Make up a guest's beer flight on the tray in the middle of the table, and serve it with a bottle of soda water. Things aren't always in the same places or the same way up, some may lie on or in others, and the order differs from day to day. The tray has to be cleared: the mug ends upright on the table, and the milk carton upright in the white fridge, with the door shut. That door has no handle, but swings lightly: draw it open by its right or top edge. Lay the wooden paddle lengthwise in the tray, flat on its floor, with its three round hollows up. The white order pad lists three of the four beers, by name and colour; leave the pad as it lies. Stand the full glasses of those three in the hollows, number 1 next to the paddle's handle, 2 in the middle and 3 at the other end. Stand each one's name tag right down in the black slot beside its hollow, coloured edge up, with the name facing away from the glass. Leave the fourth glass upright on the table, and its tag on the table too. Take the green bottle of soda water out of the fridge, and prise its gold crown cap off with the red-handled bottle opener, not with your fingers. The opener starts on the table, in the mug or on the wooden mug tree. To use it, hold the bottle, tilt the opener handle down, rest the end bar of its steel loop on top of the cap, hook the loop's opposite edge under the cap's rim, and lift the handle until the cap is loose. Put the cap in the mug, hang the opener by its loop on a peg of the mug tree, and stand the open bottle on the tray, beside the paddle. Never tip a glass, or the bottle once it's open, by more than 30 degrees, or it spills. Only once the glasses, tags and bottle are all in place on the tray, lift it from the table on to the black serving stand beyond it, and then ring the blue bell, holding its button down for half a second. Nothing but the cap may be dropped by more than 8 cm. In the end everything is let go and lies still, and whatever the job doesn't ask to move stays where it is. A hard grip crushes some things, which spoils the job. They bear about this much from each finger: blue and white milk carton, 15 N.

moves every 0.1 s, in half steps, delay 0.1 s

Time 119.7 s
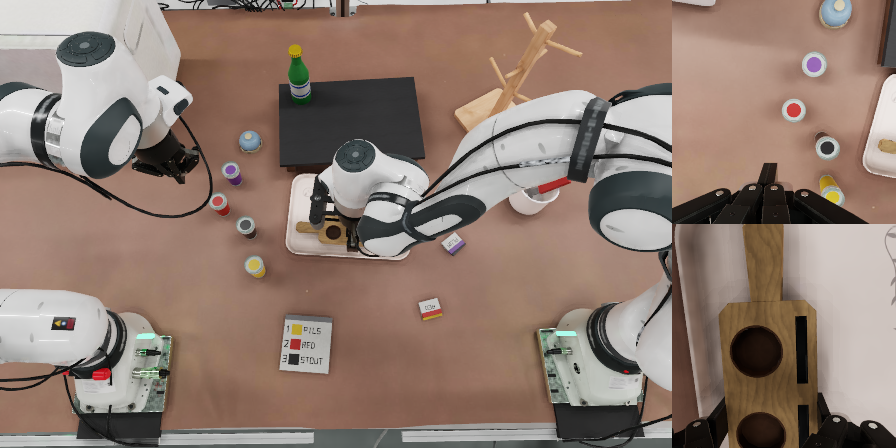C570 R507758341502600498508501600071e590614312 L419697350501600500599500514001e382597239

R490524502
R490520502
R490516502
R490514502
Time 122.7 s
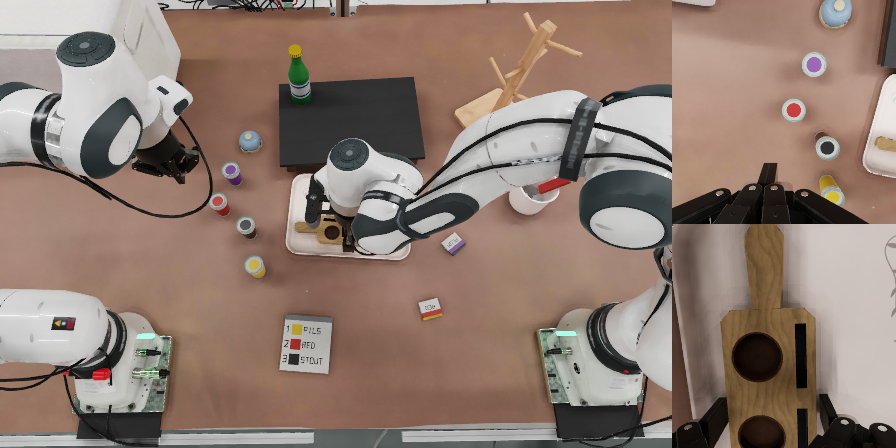C570 R504757341503600499505501600079e589615312 L419697350500600500599500514001e382597239

R553396436512452484500
R567412431514448482500
R575426429516446482500
R579438431516444482500
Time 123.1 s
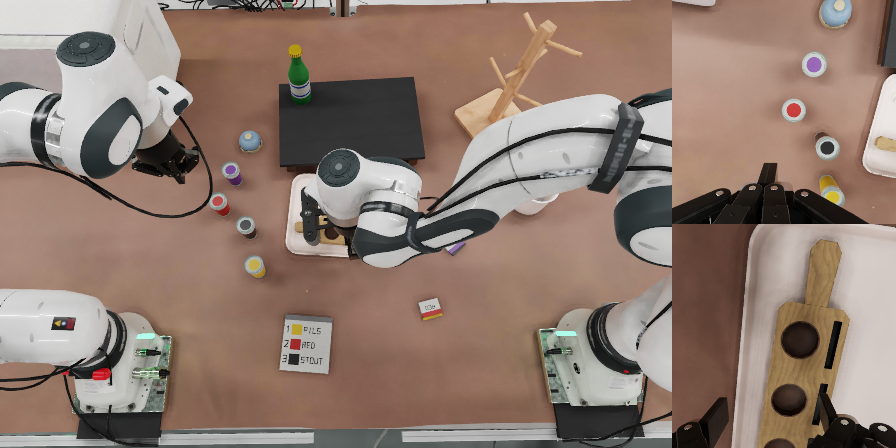C570 R506747334509599506485496599079e592609306 L419697350500600500599500514001e382597239

R579442435516444482500
R581446439516444482482
R581448441518444482482
R581452443518444482483
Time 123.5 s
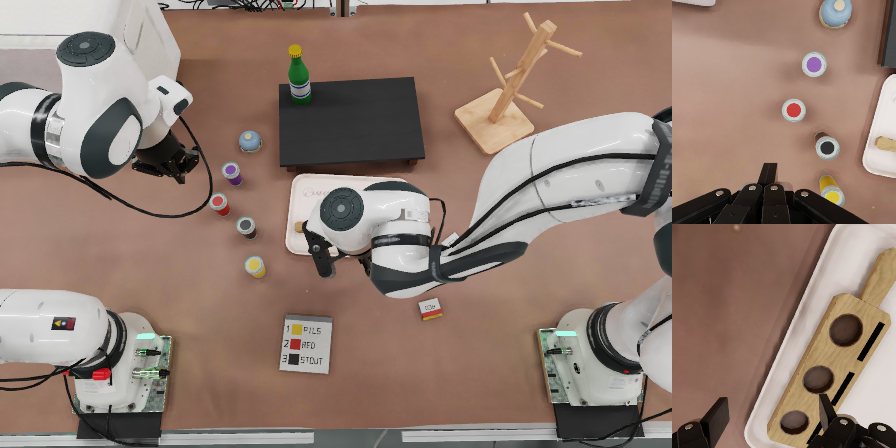C570 R513741324513597518456489589061e597603298 L419697350500600500599500514001e382597239

R583456445518444482500
R582460447518444480500
R584462451520446480500
R584466453520446482500
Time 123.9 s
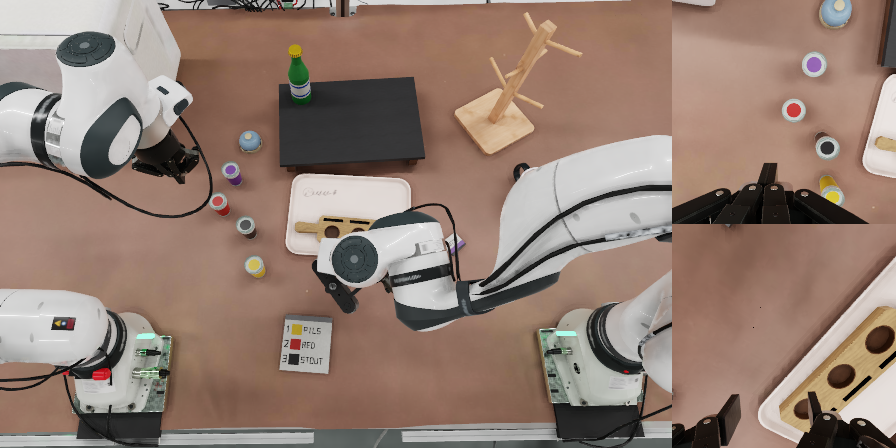C570 R519739315514594530433487573060e601599291 L419697350500600500599500514001e382597239

R584468457520446482500
R586472459522444482500
R586474463522444482500
R586478463522444484500
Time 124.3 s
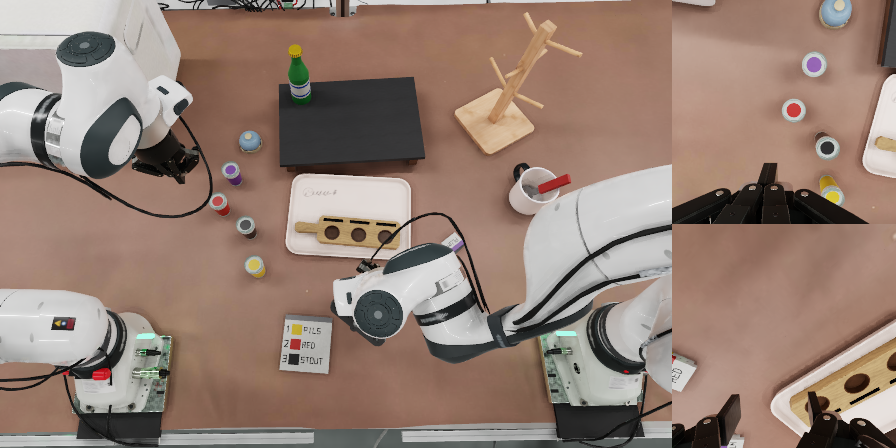C570 R525738309511591540417486554060e604596286 L419697350500600500599500514001e382597239

R584480465522446484500
R584486469522446484500
R582490471522444486500
R582496473522444486500
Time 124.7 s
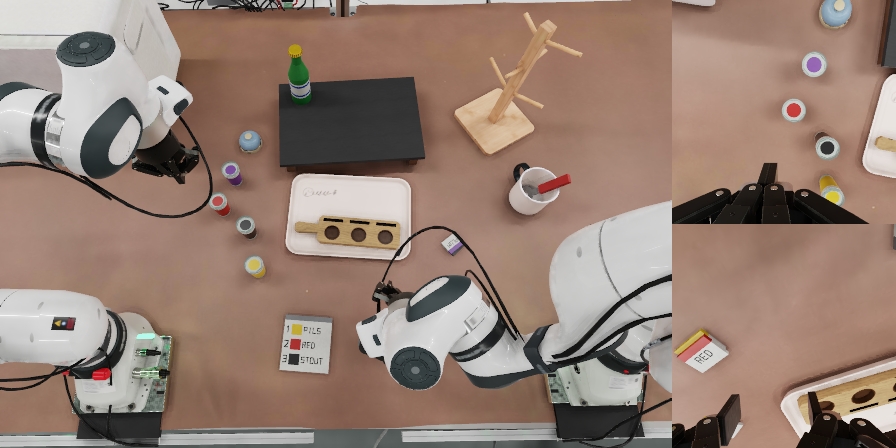C570 R534740301504585552404489526060e609594281 L419697350500600500599500514001e382597239

R582500473522444486500
R578504477522450488500
R570504483520456490500
R562502491516464494500
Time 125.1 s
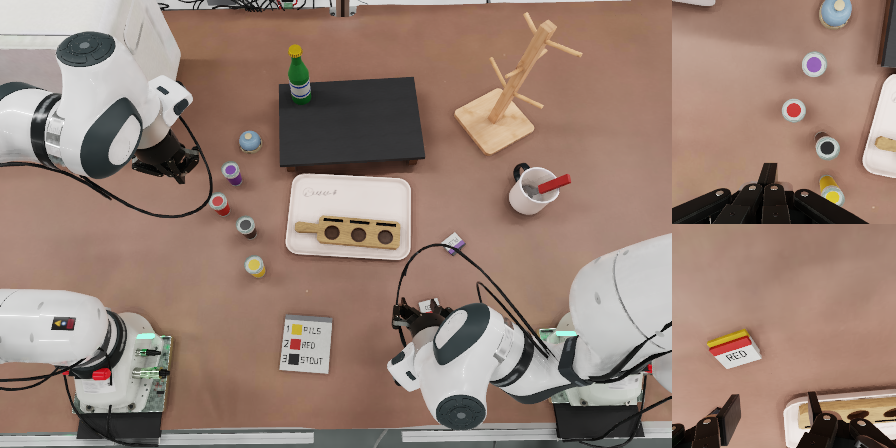C570 R542743295495580559400495498060e611593277 L419697350500600500599500514001e382597239

R548494500512476496500
R542492502512482498500
R536490504512484500500
R536492504512486500500
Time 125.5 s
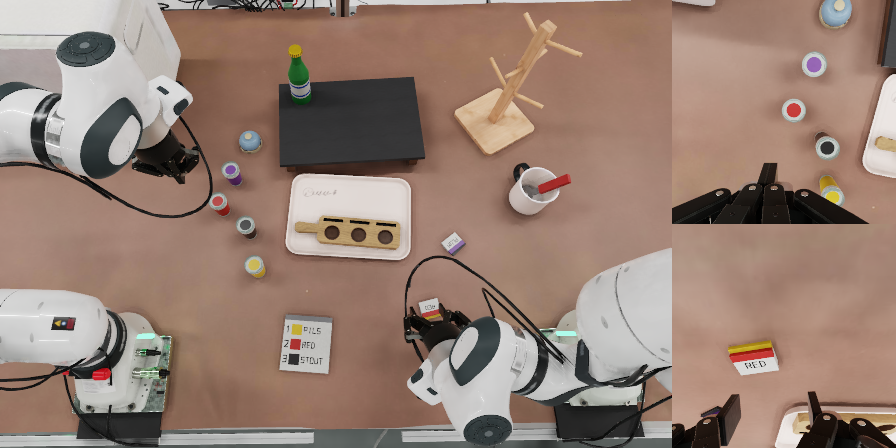C570 R545745293490579561401498487060e611593276 L419697350500600500599500514001e382597239

R540494504510486500500
R538494508510490500500
R538494508510490500500
R536496506510490500500
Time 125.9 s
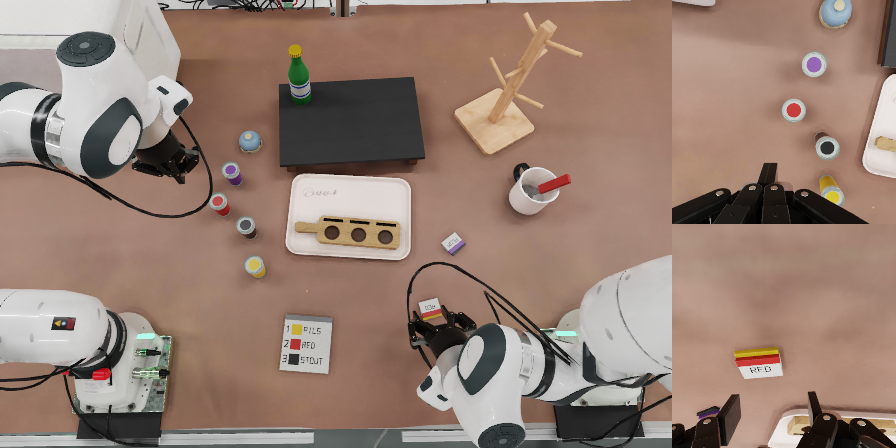C570 R547746291486577562402499480060e611593276 L419697350500600500599500514001e382597239

R534494508510492500500
R532494510508494500500
R528492512508498500500
R526490514508498500500
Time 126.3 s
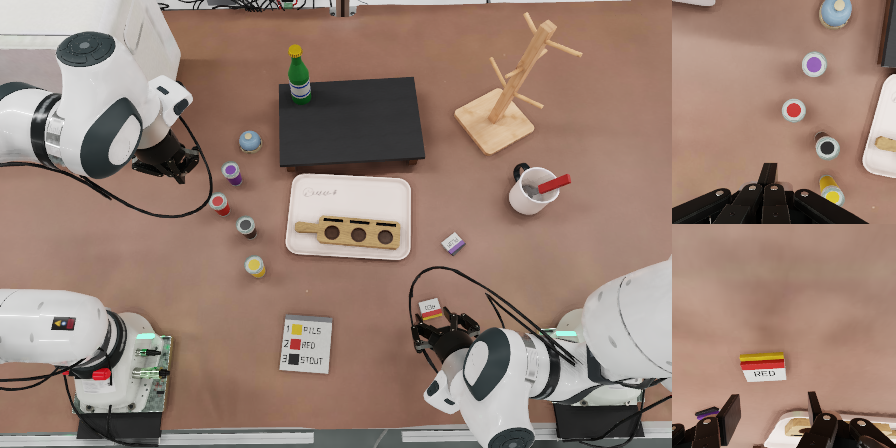C570 R548747290484577562403499476060e611593275 L419697350500600500599500514001e382597239

R524490514508500500500
R524490514508500500500
R522490514506500500500
R516488510
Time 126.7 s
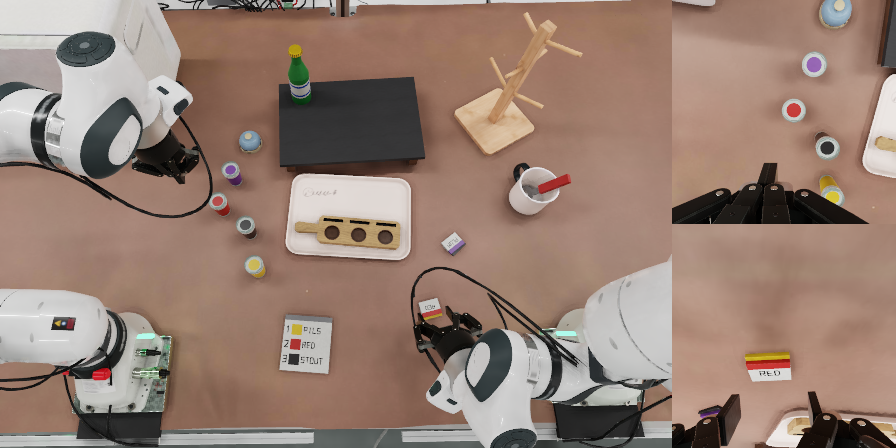C570 R551747291485576564403501476060e611593275 L419697350501600500599500514001e382597239

R508486508
R500486506
R498488504
R498494502
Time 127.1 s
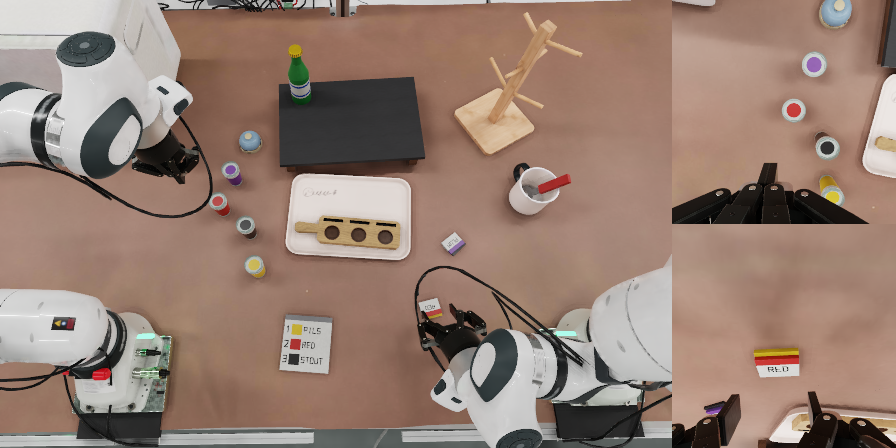C570 R552746292484575565403500476060e613593274 L419697350501600500599500514001e382597239

hold
R502504498
R502504496
R502506496
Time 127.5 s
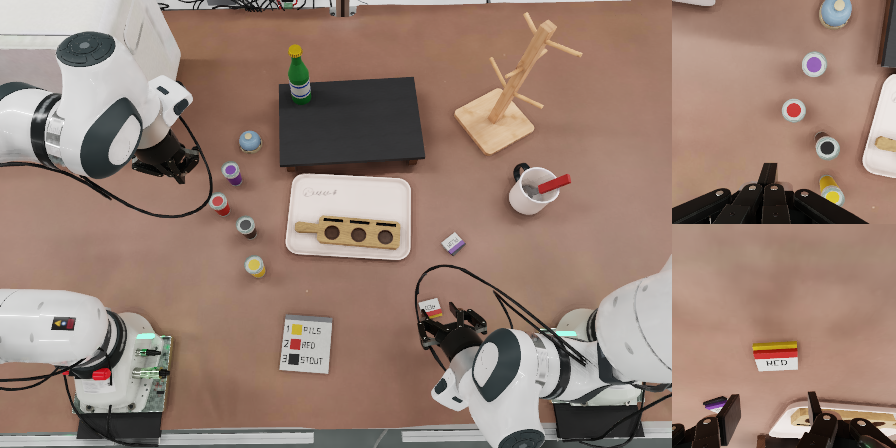C570 R551745293483574565403500476060e614592274 L419697350501600500599500514001e382597239

R500504496
R500504496
R500504496
R500504496
R500504496
R500504496
R502504496
R500504498
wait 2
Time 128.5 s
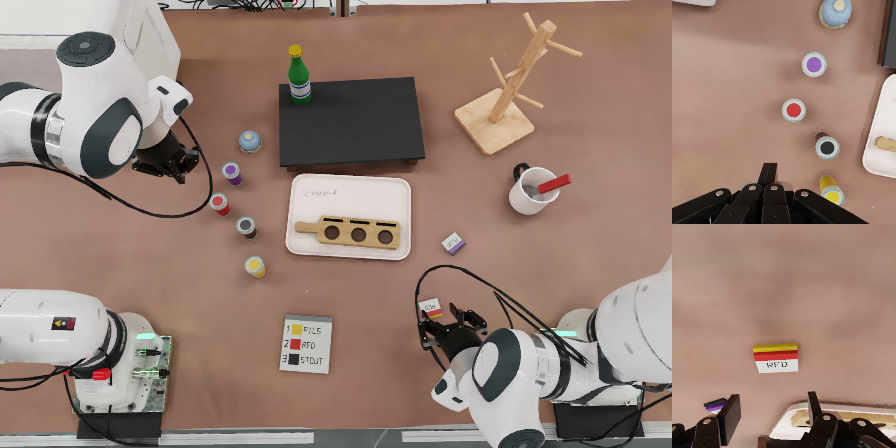C570 R552745292484575565403500476060e613593274 L419697350501600500599500514001e382597239

R500520500
R498534502
R498540502
R494544506
R490542510
R486540514
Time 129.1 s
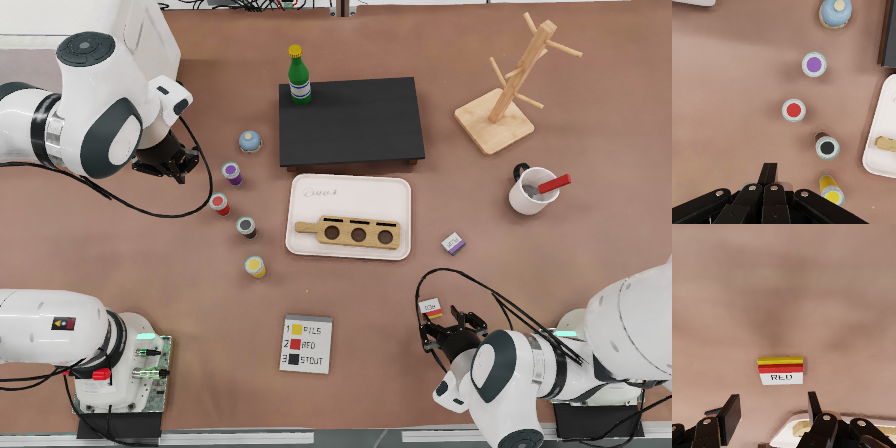C570 R553749291485576564403502475060e609594276 L419697350501600500599500514001e382597239

R486534514
R486532516
R486528516
R486526516502500506500
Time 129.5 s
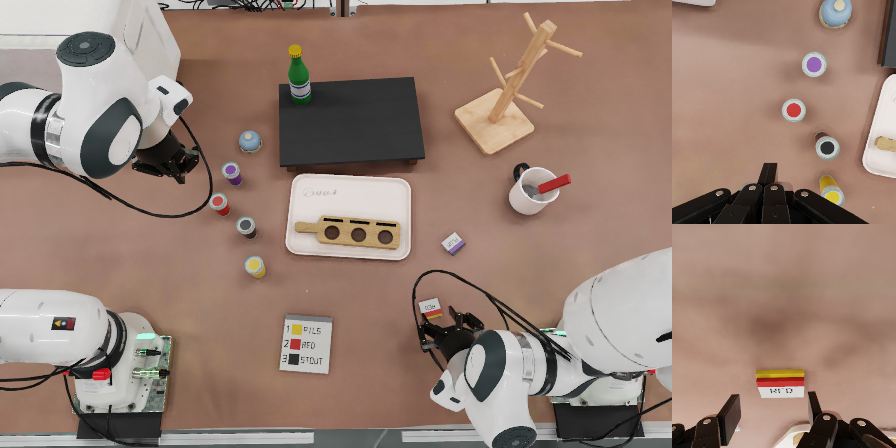C570 R553753292485576564403502475060e605596278 L419697350501600500599500514001e382597239

R488526516502500506500
R488520514504502506500
R490516514504502506500
R488512512502502506500
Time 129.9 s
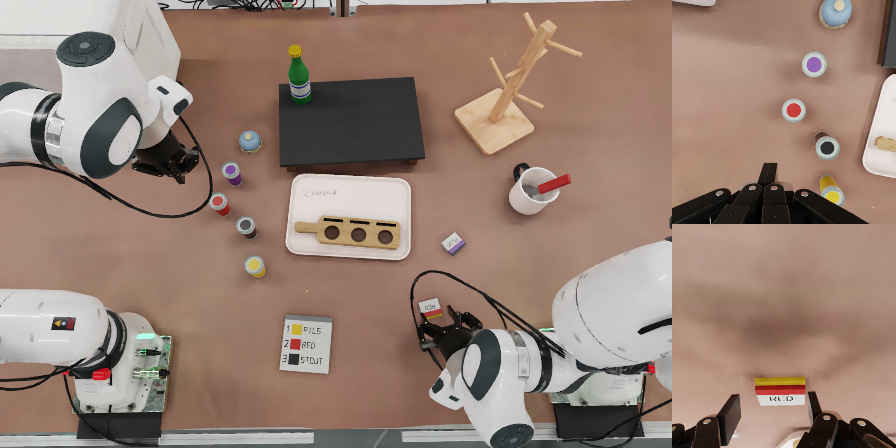C570 R553755292485576564403502475060e602597279 L419697350501600500599500514001e382597239

R486510512502500506500
R488508512502500506500
R488508512502502506500
R492508510
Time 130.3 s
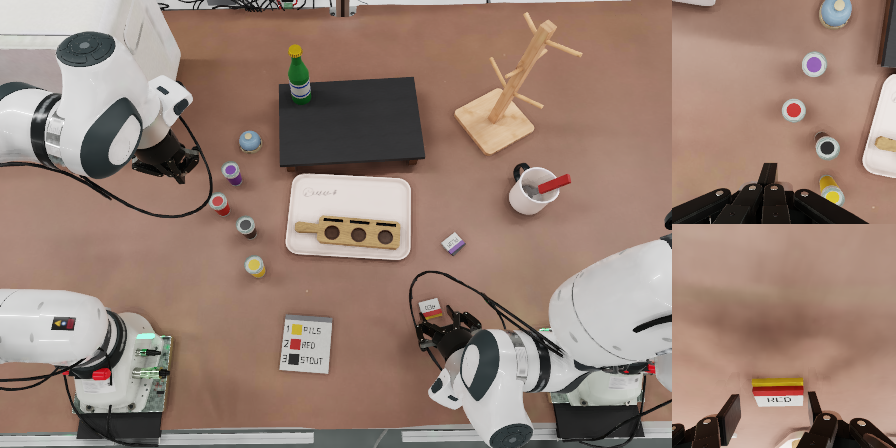C570 R552755293484575564403501475060e601597279 L419697350501600500599500514001e382597239

R494508506
R496506504
hold
hold
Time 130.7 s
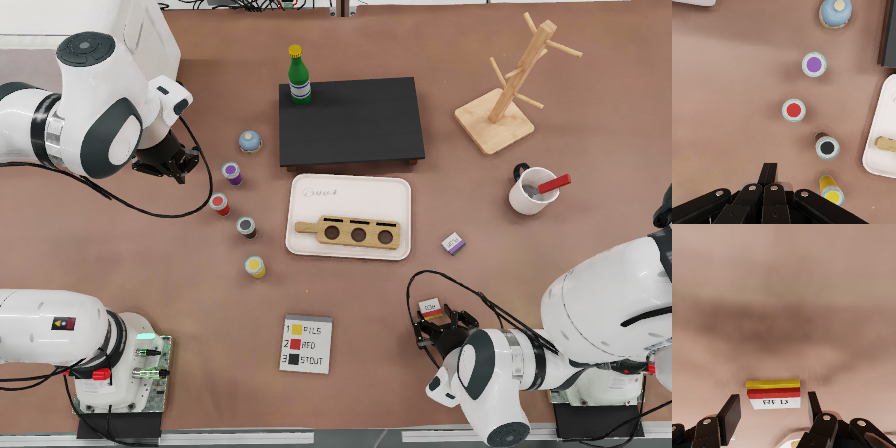C570 R551756294484575564403500476060e599598280 L419697350501600500599500514001e382597239

hold
R500496500
R500496500
R500496500
R500496500
R500496500
R500496500
R500496500
R500496500
R500496500
R500496500
R500496500
R500496500
R500496500
R500494500500498500491
R502494500500498500491
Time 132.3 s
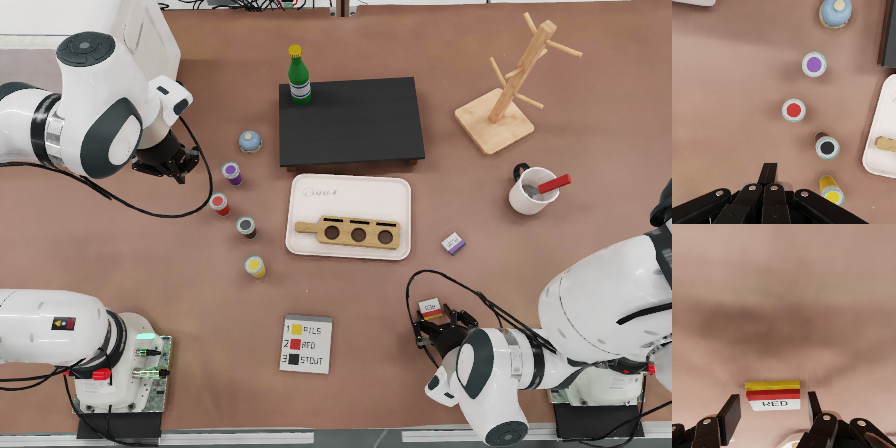C570 R551757294484575564403500476060e599599281 L419697350501600500599500514001e382597239

R502494500500498500460
R502494500500498500460
R504496502500498500460
R504498502500500498460
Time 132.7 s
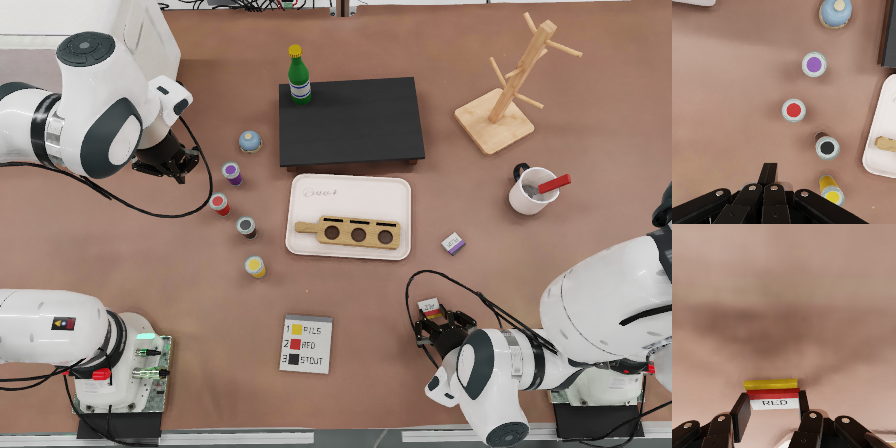C570 R551756294483575565403499476044e599598281 L419697350501600500599500514001e382597239

R504498500500500498460
R502500498500500498460
hold
hold
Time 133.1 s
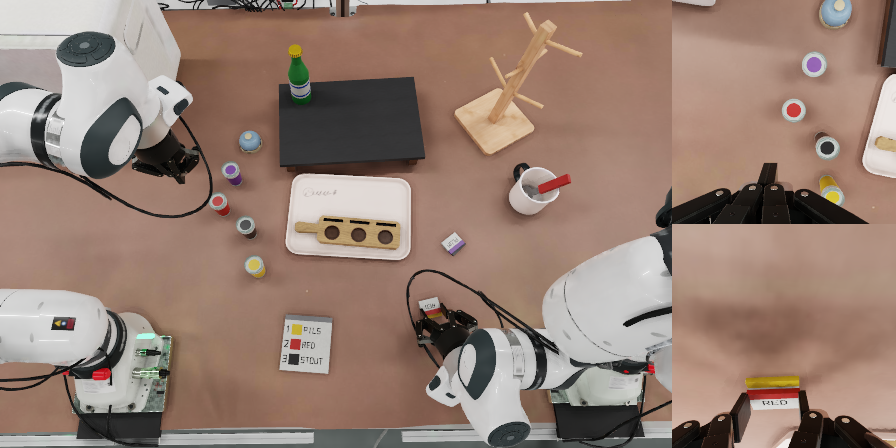C570 R551756294483574565403500475044e600598280 L419697350501600500599500514001e382597239

hold
hold
hold
hold
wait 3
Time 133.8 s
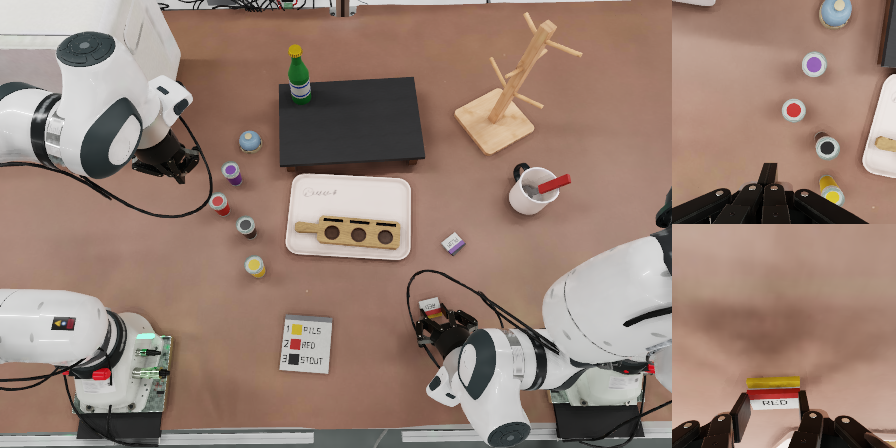C570 R551756294484575565403500475044e600598280 L419697350501600500599500514001e382597239

hold
hold
hold
R496476502498500500490
R494452504496500500490
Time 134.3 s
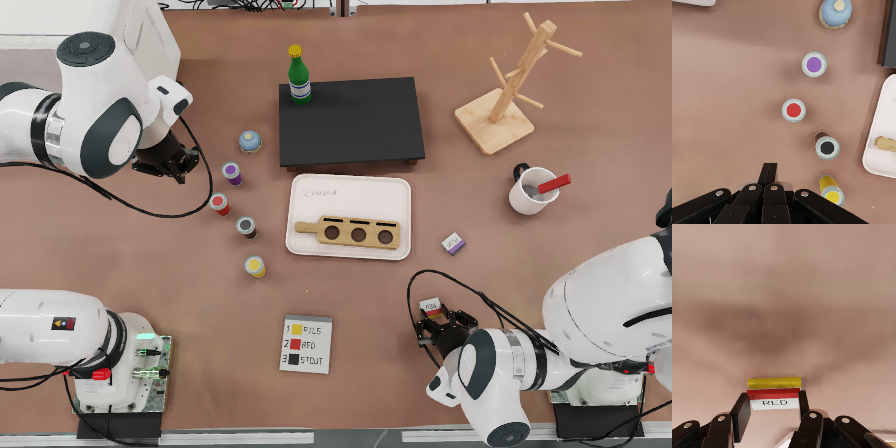C570 R551756294484575565403501476044e601598280 L419697350501600500599500514001e382597239

R476436520484504496490
R462430536472506494490
R454438554462510494490
R451452566458512492490
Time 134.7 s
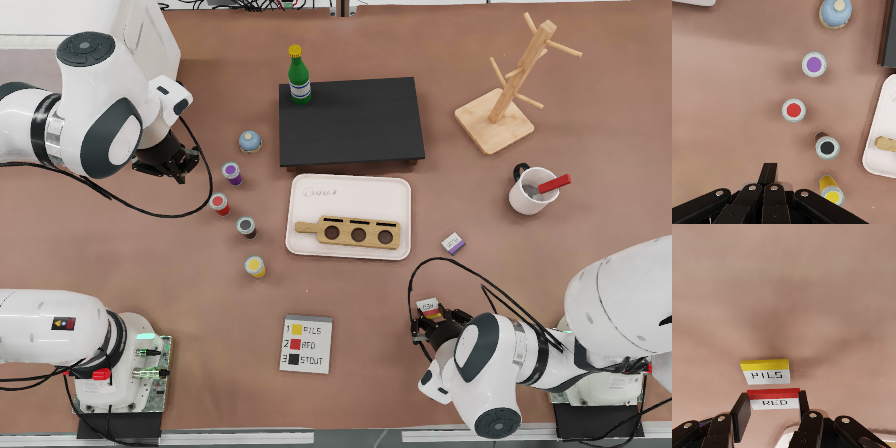C570 R546748295491584554402503479044e610594279 L419697350501600500599500514001e382597239

R453468568456514492490
R451480564454514490490
R449490560454514490490
R447494560454512490490
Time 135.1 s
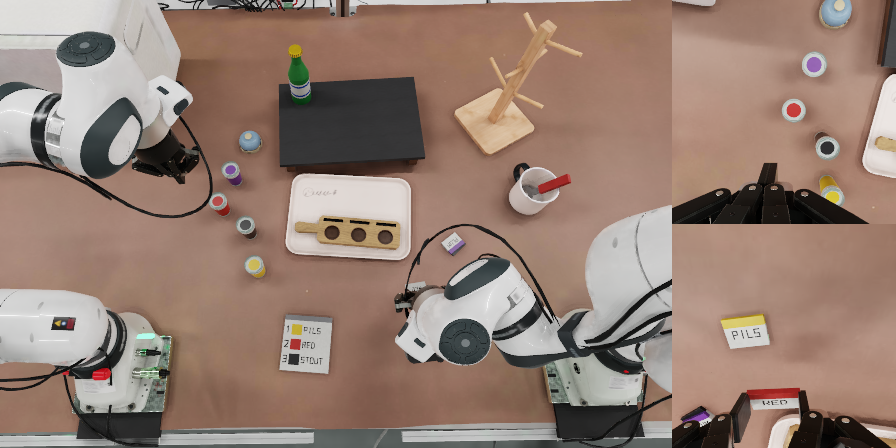C570 R540743303497594535401503485044e617592280 L419697350501600500599500514001e382597239

R447498560452512490490
R447506558450514488490
R451514560448514486490
R451522560446514484490
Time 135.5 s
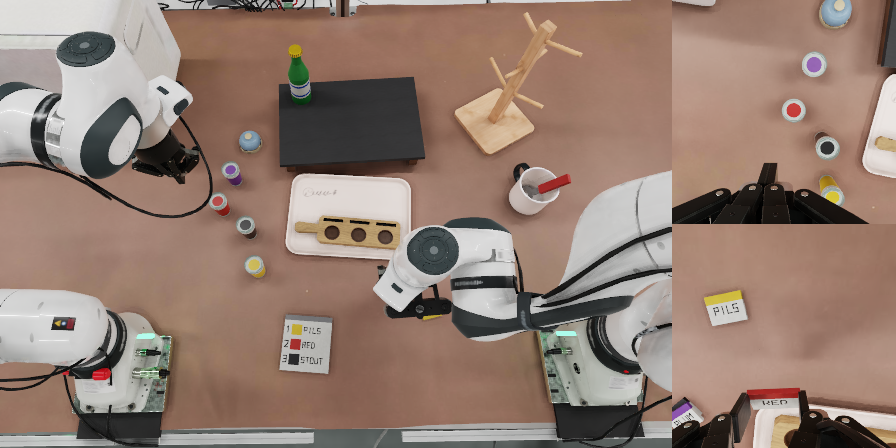C570 R532737313501600509400502491044e615593285 L419697350501600500599500514001e382597239

R451526560444514483490
R449528562444514483490
R449528564442514483490
R449528564442514483490
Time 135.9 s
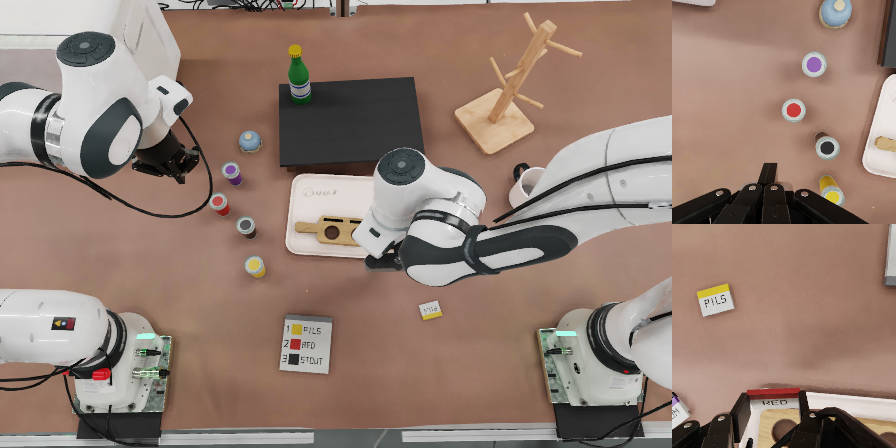C570 R526736321504599487400504496044e609596295 L419697350501600500599500514001e382597239

R451528566440514485490
R451528568440514487490
R455528572438514489490
R457530574438514489490
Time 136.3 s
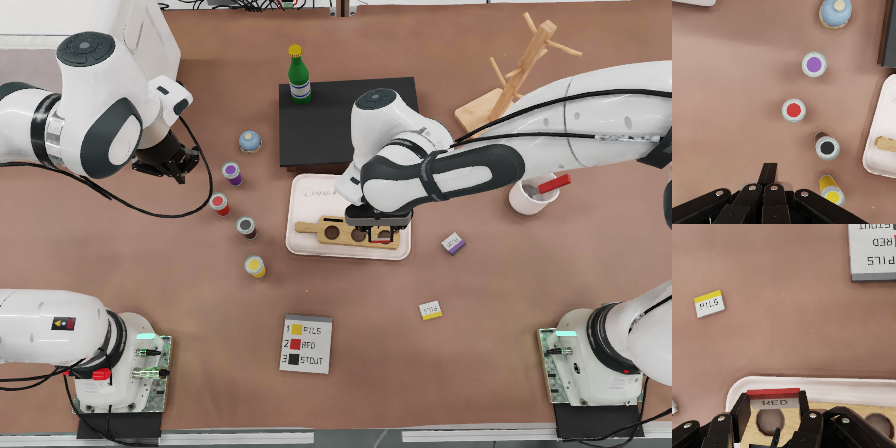C570 R520734331506592462400507501044e603605310 L419697350501600500599499514001e382597239

R459532576438514489490
R461534574440512491490
R470538554454510492490
R478550544462508492490
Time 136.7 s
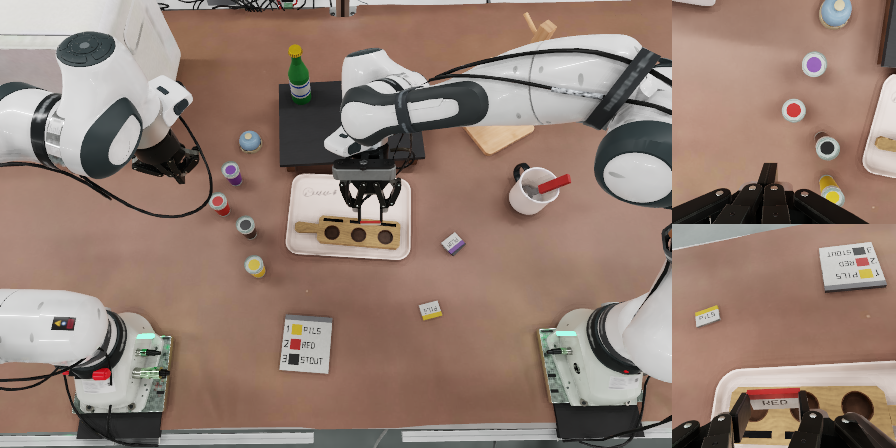C570 R514734344503577436401509506044e597621328 L419697350501600500599499514001e382597239

R484558530470504492490
R490556522474504492490
R496550516478502492490
R504550510484502492490
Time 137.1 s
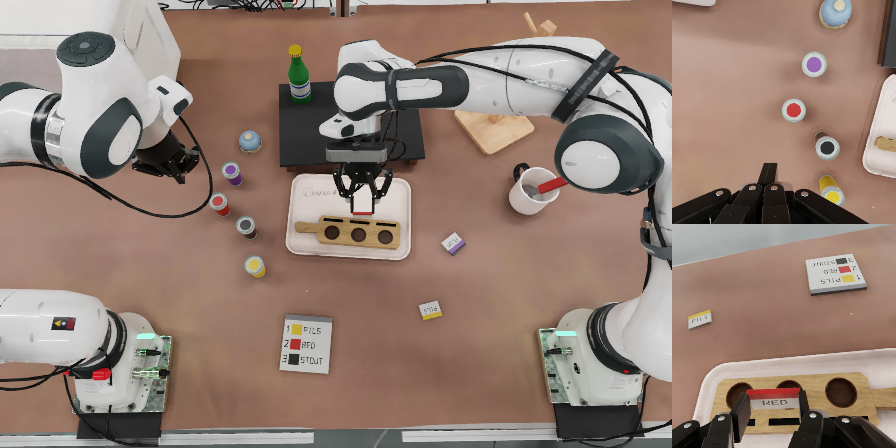C570 R511737348501571429401509507044e594632335 L419697350501600500599499514001e382597239

R510550504488500492490
R512548498490500490490
R516548496490500490490
R516546496492500490490
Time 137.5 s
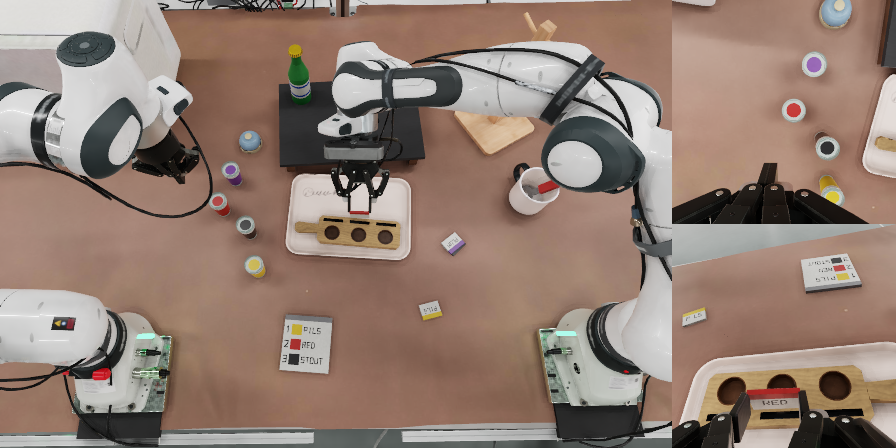C570 R509741349500569427401508508044e593638337 L419697350501600500599499514001e382597239

R516548494492498490490
R516550494492498490490
R516546496494498490490
R516542496494498490490
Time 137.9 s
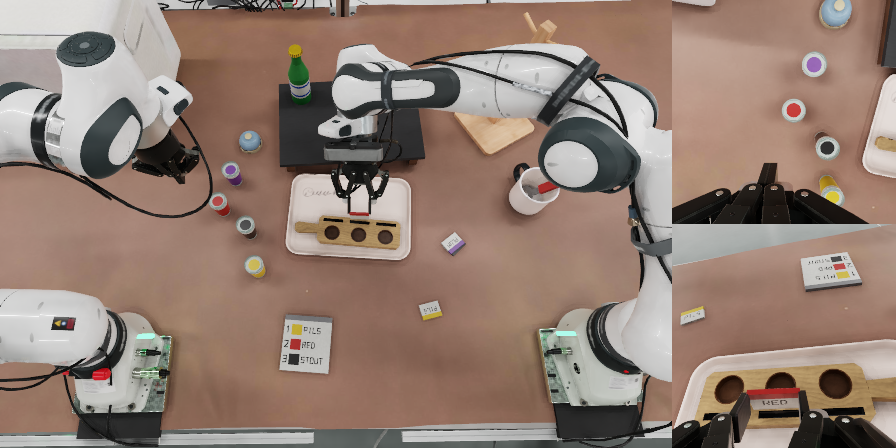C570 R509743349500568427401508508044e592639338 L419697350501600500599499514001e382597239

R518538496494498490490
R518536496494498490490
R518536496494498490490
R518536494494498490490
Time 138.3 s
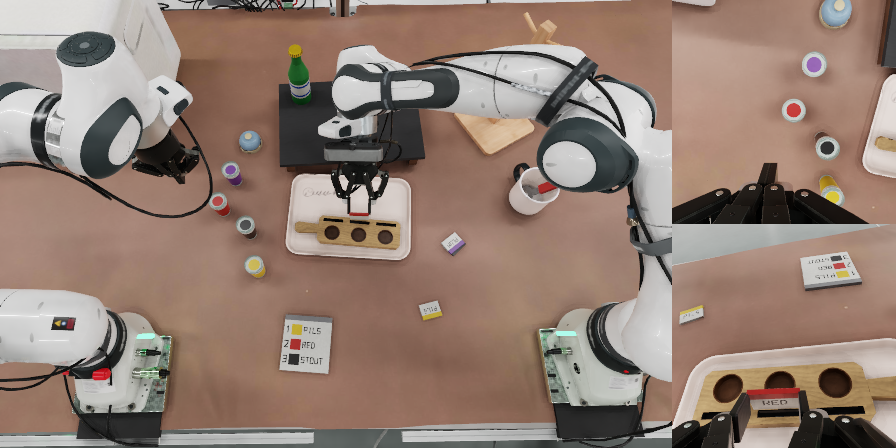C570 R509743349500568426401508507044e592640338 L419697350501600500599499514001e382597239

R516536496496500490490
R512528498498500492490
R508516500500500494490
R504504502
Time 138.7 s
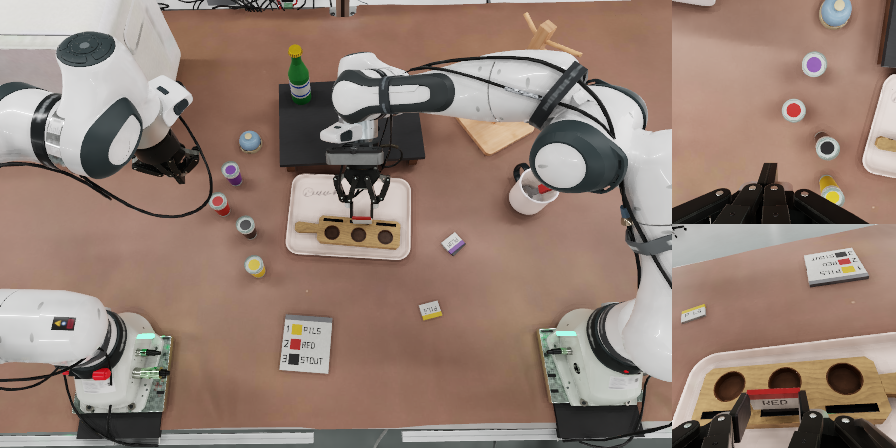C570 R511748348502565424401511507045e591643339 L419697350501600500599499514001e382597239

R502494504
R502496502
R502496500
R504496498
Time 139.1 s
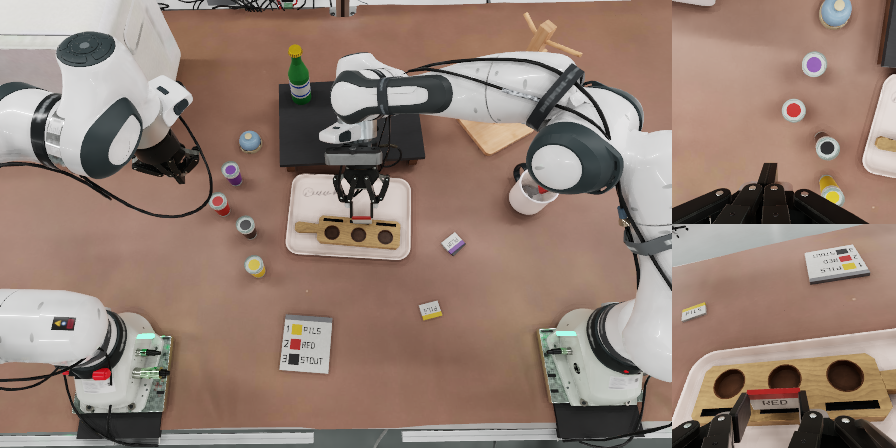C570 R511748349503566425401512507045e591644339 L419697350501600500599499514001e382597239

R504496500
R504496500
R504496500
R504496500
R504496500
R504496498
R504496498
R504498498
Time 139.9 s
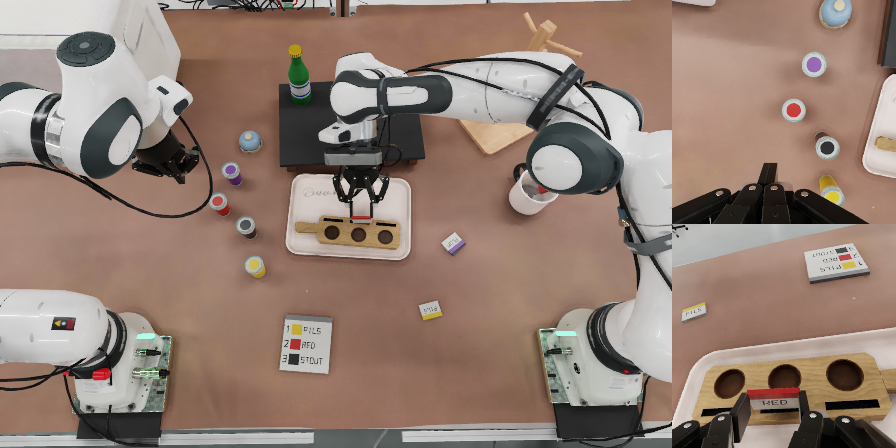C570 R511748349503566425401513507045e591644339 L419697350501600500599499514001e382597239

R504500498
R504500498
hold
hold
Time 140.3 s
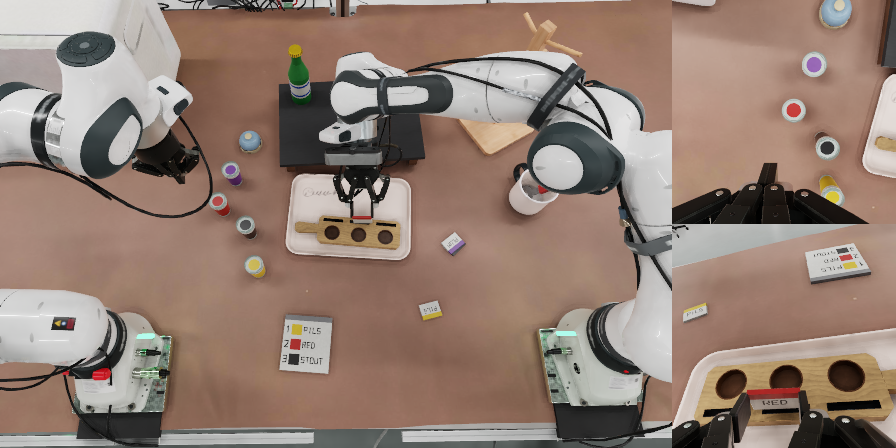C570 R512747349503566425401513507045e591644339 L419697350501600500599499514001e382597239

hold
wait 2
R498500496
R498498494
R496498496
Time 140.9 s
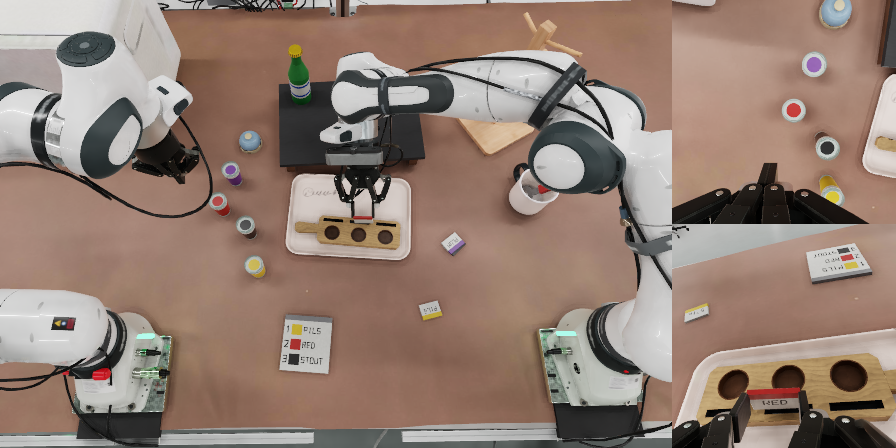C570 R512747348504566425401513507045e591643339 L419697350501600500599499514001e382597239

R494498498
R492500502
R492502502
R490504504
R490504506
R490504506
R490504506
R490504506
R490504506
R490504506
R490506506
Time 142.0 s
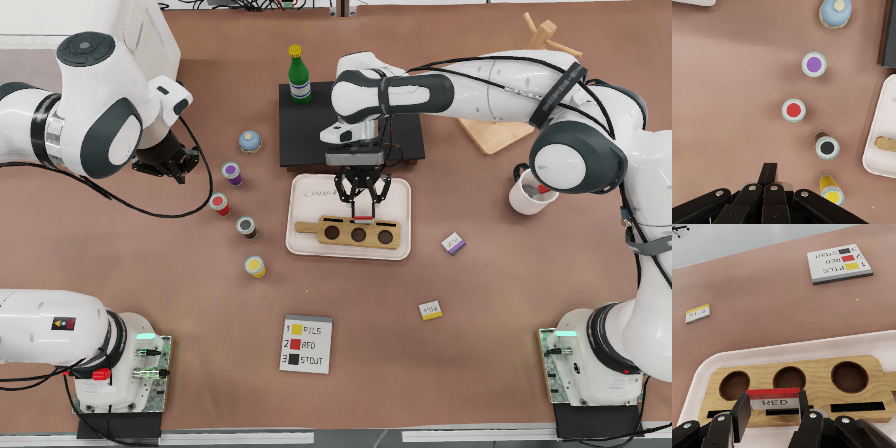C570 R512747348504566425401513507045e591643339 L419697350501600500599499514001e382597239

R492508504
R492512502
R492514500
R494514498
